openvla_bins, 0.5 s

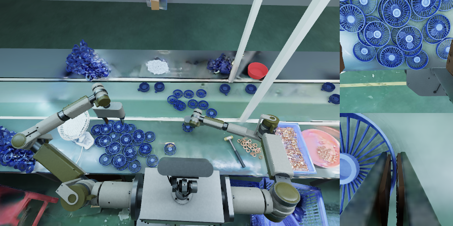R 177 98 1383, 4 35 93, 100 -1 -4, 4. L -314 51 1068, 0 53 84, 100 4 -3, 84. Camera 1261, 0 -54 -84

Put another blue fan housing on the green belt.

150 58 165 133 125 134 0 128 128 128 128 128 128 255
